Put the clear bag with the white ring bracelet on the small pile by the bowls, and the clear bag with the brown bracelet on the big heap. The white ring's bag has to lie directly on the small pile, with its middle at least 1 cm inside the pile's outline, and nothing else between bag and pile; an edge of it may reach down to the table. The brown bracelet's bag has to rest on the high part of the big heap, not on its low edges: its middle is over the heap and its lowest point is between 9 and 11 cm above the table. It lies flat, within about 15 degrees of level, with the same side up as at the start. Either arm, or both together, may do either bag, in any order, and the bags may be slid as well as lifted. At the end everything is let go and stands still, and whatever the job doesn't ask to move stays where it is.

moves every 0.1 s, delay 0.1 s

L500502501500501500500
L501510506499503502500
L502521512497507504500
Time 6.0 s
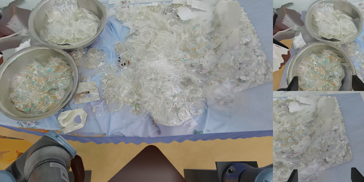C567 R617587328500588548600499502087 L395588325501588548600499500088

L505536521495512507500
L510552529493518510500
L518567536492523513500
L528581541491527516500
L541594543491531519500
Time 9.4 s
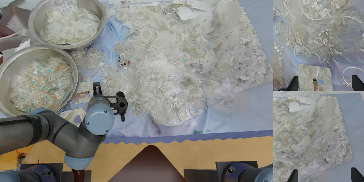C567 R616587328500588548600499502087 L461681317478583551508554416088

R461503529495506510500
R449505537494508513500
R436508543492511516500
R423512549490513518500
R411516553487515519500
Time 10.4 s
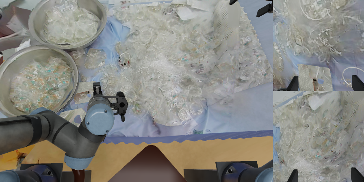C567 R570596355480593529592528472087 L461681317478583551507554416088

R390541534480518514500
R374551532477521514500
R398543524481517511500
R390551520479518510500
R383559514477520509500
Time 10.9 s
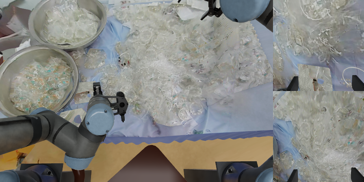C567 R538609364472595515580532449087 L461681317478583551507554416088

R407548509481516506500
R396557505479518506500
R389566499476519504500
R411554497481515503500
R402564491478517502500
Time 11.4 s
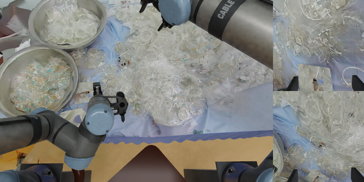C567 R507626366467594499567523429087 L461681317478583551508554416088

R398571485477518501500
R419558486482515500500
R413566480480516499500
R412571475478517498500
R407579468477518496500
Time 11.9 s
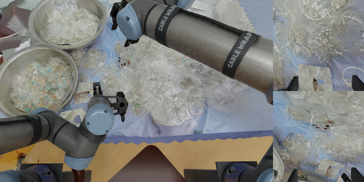C567 R478647361465592483552504414087 L461681317478583551508554416088

R427563473481514497500
R430565470481514496500
R435564468482513495500
R436566465482513494500
R441564464483513494500
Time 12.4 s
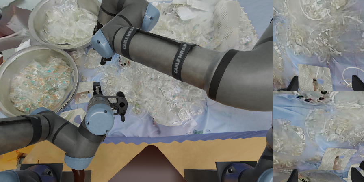C567 R458665352466589471539486409087 L461681317478583551508554416088

R448558466485511494500
R459548471488509495500
R470536478491507496500
R481523486494504498500
R489513492497503499500
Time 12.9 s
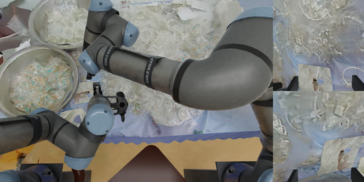C567 R445680343467587463528471408087 L461681317478583551508554416088

R494507496
R497504498
R498502498
R499502499
R500502499
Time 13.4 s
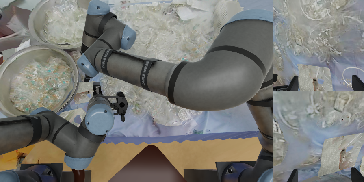C567 R444681343467586463527471408087 L461681317478583551508554416088

R500502499
R500502499
R500502499
R500502499
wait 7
R502500497499499498460 L499500500500500499460
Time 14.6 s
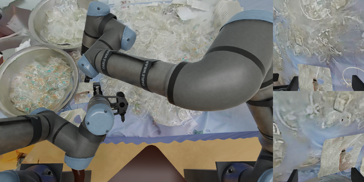C567 R444682343467586462527471408087 L461681317478583551508554416088

R504500494499499495460 L498501500499499498460
R506500492499498493460 L498502500498499497460
R507500490499498492490 L497502499497499496490
R508500489499498492460 L497503499497499496460
R508500489499498492460 L497503498496500496463
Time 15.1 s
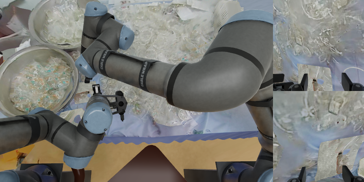C567 R445683340472588461527468409049 L460681317480584550510552415047

R506499492499499494473 L497503498497500497475
R505498492499499494475 L497502498497500497475
R505497493499499495479 L497502499497500497484
R505497494499499495491 L498502499498500497500
R505498494500499497500 L498502499498500498500
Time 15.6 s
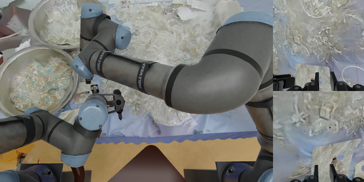C567 R447683337479589459525464410022 L459682317483587547512549414022

R504498494 L498502499498500498500
R504499494 L498502499498500498500
R504499495 L498502498
R503500496 L498502498498500498500
R502500497 L499502498
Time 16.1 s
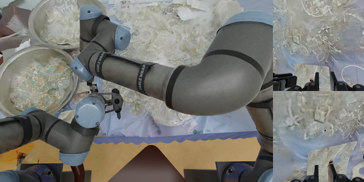C567 R449684336481589459525464410022 L459682317485588546513548413022

R501501498 L499502499498499498500
R501501498 L499502499
R501501499 L499501499
hold
R500500500 L499501499498500498500
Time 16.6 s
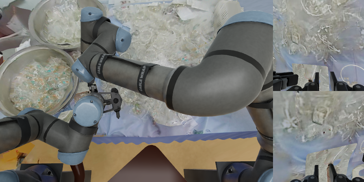C567 R449685335481589459525464410022 L459683317486589544514546412022

R500500500 L498502499498500498500
R500500500 L498502499498500497500
R500501500 L498502498497500497500
R500502500 L497502498497500497500
L498502498497500498500
